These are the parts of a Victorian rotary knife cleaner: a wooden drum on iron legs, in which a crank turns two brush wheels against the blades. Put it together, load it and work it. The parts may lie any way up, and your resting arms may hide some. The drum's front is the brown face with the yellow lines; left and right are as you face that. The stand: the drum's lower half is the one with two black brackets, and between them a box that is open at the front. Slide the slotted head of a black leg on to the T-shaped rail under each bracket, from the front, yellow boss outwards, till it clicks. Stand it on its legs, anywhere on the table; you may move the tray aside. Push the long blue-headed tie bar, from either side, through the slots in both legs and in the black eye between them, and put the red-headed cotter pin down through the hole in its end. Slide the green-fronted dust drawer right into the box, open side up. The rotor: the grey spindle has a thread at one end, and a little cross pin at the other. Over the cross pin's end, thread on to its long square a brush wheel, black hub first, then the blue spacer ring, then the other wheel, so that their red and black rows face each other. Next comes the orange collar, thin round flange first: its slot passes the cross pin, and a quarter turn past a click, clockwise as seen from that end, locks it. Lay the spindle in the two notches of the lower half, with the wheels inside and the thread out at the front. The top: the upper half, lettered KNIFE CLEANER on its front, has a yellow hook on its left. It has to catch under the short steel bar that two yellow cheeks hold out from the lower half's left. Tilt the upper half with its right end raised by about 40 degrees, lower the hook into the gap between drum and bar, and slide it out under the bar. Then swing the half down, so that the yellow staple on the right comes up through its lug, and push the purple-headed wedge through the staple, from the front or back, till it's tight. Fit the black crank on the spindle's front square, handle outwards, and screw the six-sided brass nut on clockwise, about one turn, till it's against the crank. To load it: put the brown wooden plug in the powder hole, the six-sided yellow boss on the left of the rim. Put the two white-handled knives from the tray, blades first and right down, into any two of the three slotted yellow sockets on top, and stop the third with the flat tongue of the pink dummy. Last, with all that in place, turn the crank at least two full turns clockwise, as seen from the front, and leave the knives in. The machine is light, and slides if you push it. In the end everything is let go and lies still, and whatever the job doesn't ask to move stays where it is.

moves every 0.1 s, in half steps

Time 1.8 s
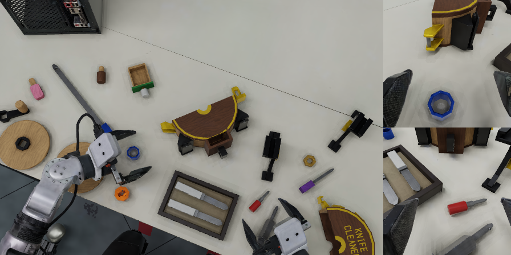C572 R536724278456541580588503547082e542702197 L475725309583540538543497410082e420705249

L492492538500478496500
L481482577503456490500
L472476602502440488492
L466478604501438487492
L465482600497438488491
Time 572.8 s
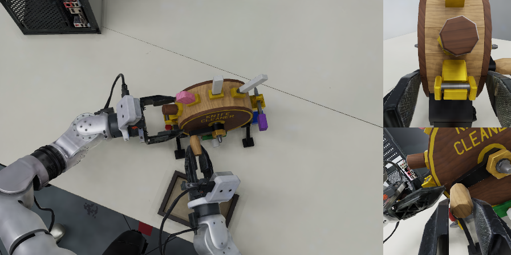C572 R502704307481503598585551515018e535710221 L496704321598503517517500402062e425684280

R512444502
R519446503
R527454504
R535460505
R539468506
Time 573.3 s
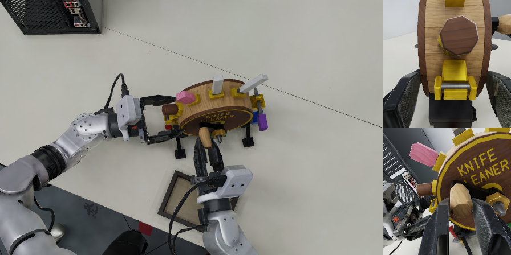C572 R507694307482501598585551515018e539708224 L496704321598503517517500402062e425684280

R544474508
R549482508
R551490510
R552498511e513492488
R554506511
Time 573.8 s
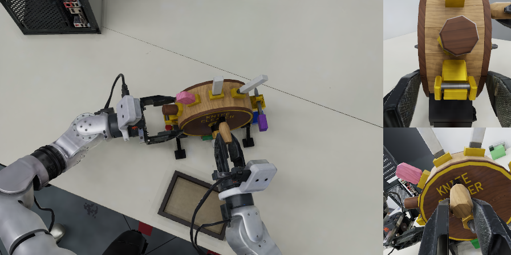C572 R517692309481502598585551516018e545704223 L496704321599503517517500401062e425684280

R554518511
R551526510
R535520507
R523512504
R512504502
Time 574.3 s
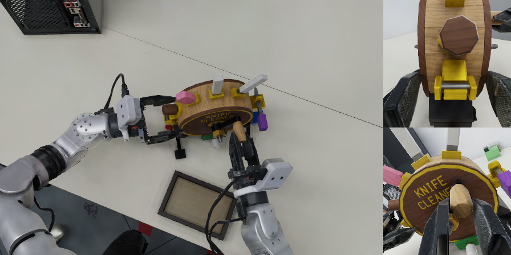C572 R523695310480501598584551517018e546704221 L496704321598503517517500401062e425684280

R512504502
R512504502
R512504502
R512504502
R512504502
R520518503
R527534504
R528550506
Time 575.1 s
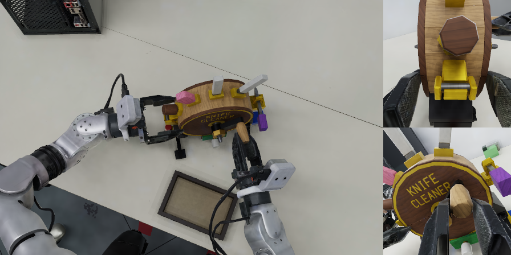C572 R525698311480500598583553517018e545704220 L496704321598503517517500401062e425684280

R521554504
R509556501
R500558500
R488556498
R481556495
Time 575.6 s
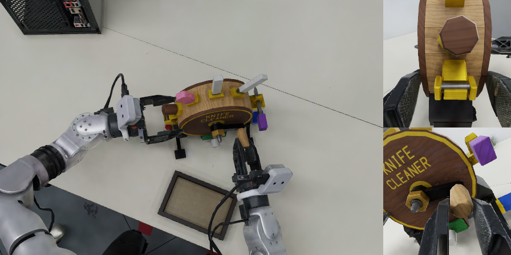C572 R526708311482500598583553516018e541707219 L496704321598503517517500402062e425684280

R469550493
R460544492
R453534491
R449526490
R444514490
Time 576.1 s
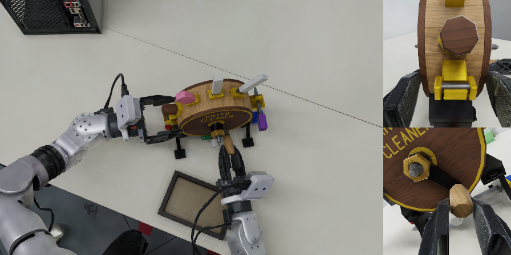C572 R518715309484501599584552513018e536710218 L496704321598503517517500401062e425684280

R437504489
R437490489
R442478489
R444466490
R449456490
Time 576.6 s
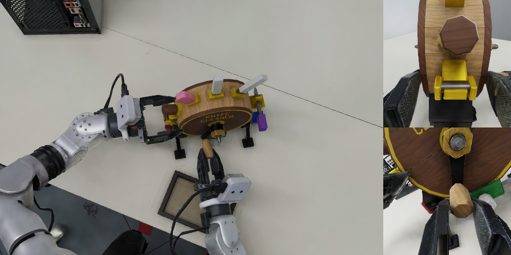C572 R508714307483504598585552513018e532712218 L496704321599503517517500401062e425684280

R460448492
R470442495
R481438497
R491438499
R504440500e505498513
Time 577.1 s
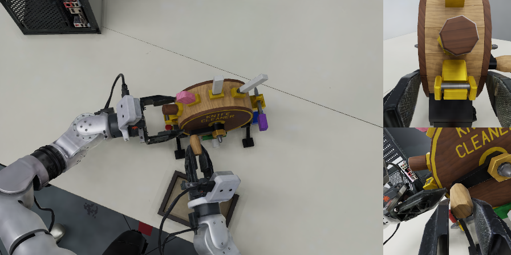C572 R502703306481503598585550515018e533711220 L496704321598502517517500402062e425684280

R513444501e508496514
R525446503
R533448506
R540460508
R544468508
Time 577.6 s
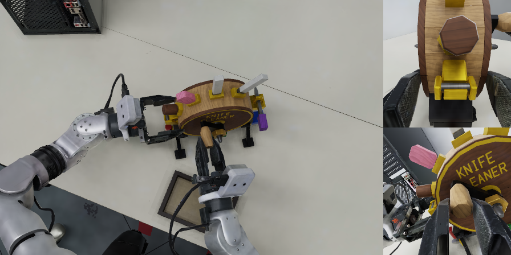C572 R508693308482502598585550515018e537709223 L496704321598503517517500402062e425684280

R546478507
R549486508
R549496508
R551502510
R549512510
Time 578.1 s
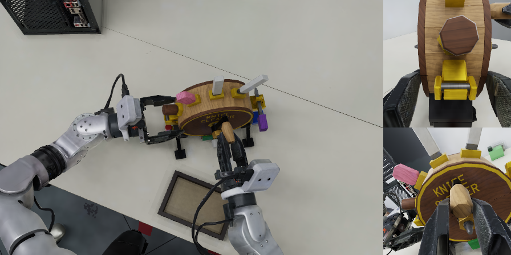C572 R517692309481502598585551516018e542706223 L496704321599503517517500401062e425684280

R551522510
R547532509
R542538509
R533546506
R526552505
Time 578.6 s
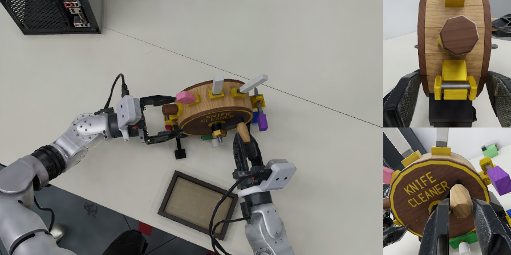C572 R526699311480500598583553516018e543706220 L496704321598503517517500401062e425684280

R516556502
R504556500
R493556499
R484556498
R473552496
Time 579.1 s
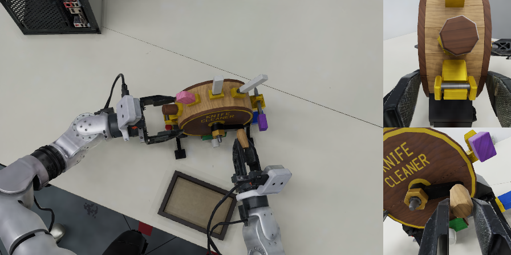C572 R525709311482500598584553516018e538709218 L496704321598503517517500401062e425684280

R465548493
R456540492
R449532490
R442522489
R435514488
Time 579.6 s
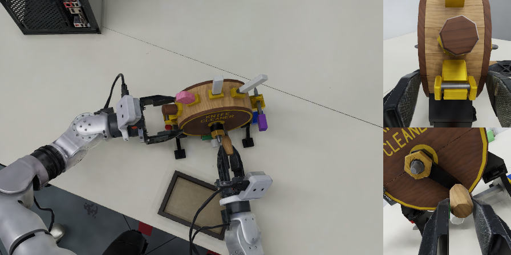C572 R518715309484501599584552513018e533711217 L496704321598503517517500401062e425684280

R451504492
R473498496
R484496498
R486496497
R486496497
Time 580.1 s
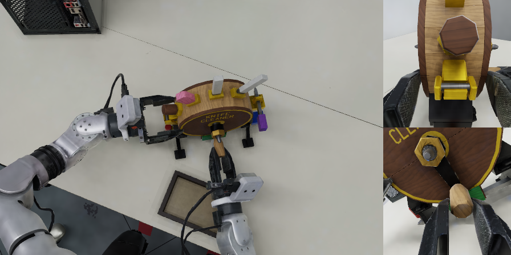C572 R515716309483502599585552513018e531712217 L496704321599503517517500401062e425684280

R486496497
R487496499
R493498499
R497498499
hold
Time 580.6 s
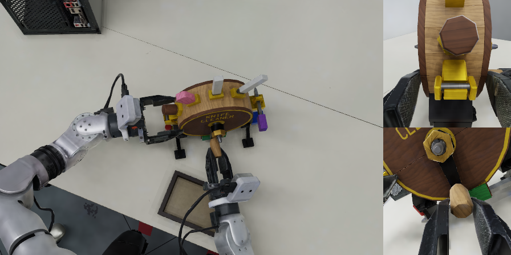C572 R513716308482502598584552515018e531712217 L496704321599503517517500401062e425684280

hold
hold
R500498500502502499520 L500500500500500500520
R501498502502502499520 L500500500500500500520
R505500485500502500515 L485502500500498500516
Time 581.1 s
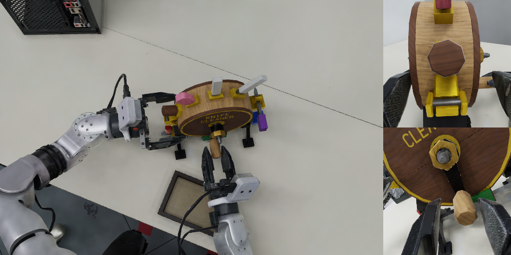C572 R513714308482499598584552516036e531712216 L497701319599499513513502401080e425684280

R507512469 L460518508496492506500
R510508459 L449516503496494506500
R510506459 L449510503495494504500
R509504458 L449510503495494504500
R507504458 L449512501494494502500
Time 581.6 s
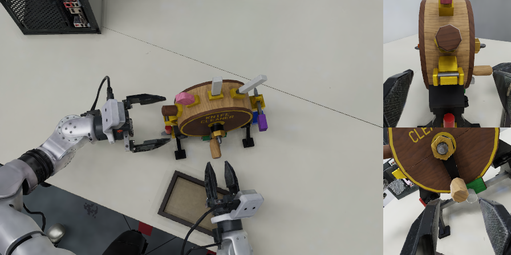C572 R514715300482500598584552515037e532711208 L489702318599500514514502401081e421683278

R512504439 L430512498494494502500
R515504419 L410510495497494503500
R513502441 L430508502497494503500
R508494477 L463506509497494503500
R504500499 L483510511495492504500
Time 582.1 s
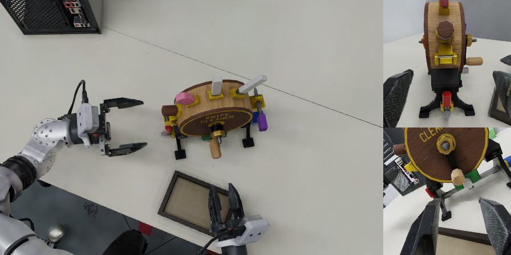C572 R516714289482500598584552516037e533708198 L479702316599499513513502401081e417681274

R503508497 L485514510496492506500
R505508496 L485514510496492506500
R505510496 L486514508496492506500
R503508497 L488512507495494504500
R502506499 L493510505497496503500
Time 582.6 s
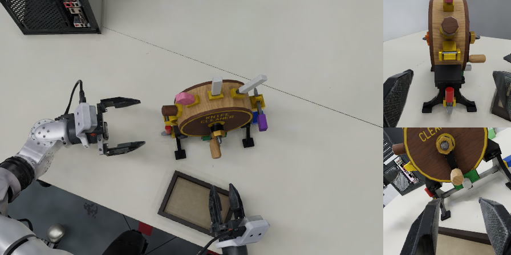C572 R516715289482500598584552515037e533707198 L477702317599501516516501401081e417681274

R502506499 L496508501
R502504499 L497506499
R500504500
R500504500
hold
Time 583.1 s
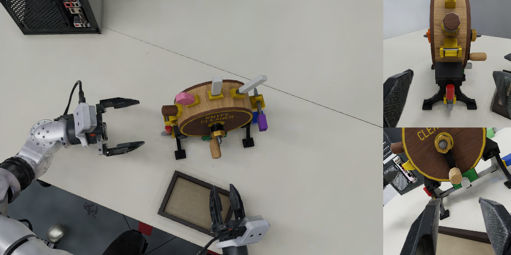C572 R516715289482501598584552515037e533707198 L477703317599502516516501401081e417681274

hold
hold
hold
hold
hold
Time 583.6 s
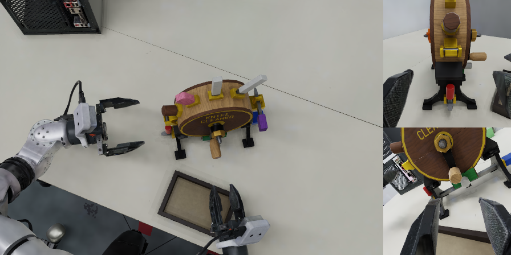C572 R516715289482501598584552515037e533707198 L477703317599502516516501401081e417681274

hold
hold
hold
hold
hold
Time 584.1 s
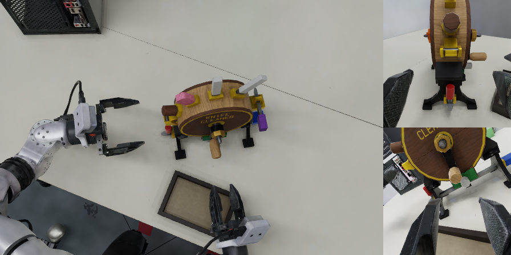C572 R516715289482501598584552515037e533707198 L477703317599502516516501401081e417681274

hold
hold
hold
hold
hold
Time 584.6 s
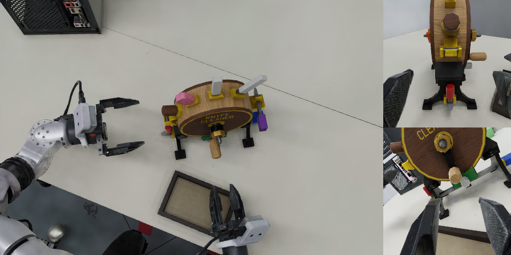C572 R516715289482501598584552515037e533707198 L477703317599502516516501401081e417681274

done
